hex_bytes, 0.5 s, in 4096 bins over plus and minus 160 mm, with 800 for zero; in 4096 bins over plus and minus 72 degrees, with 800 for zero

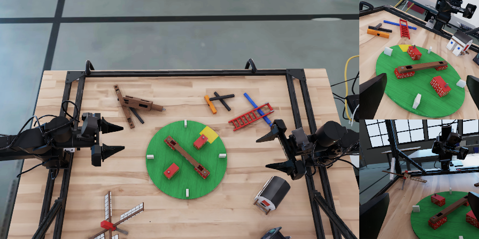R 255 827 263, -98 -1 -20, -20 13 97, 80. L -199 862 325, 96 26 12, 21 -35 -91, 80. Camera 1022, 0 91 41, 100 1 0

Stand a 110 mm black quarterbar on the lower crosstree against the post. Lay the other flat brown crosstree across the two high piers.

7EBACB7894F4727A090007D7406846A815AD709000
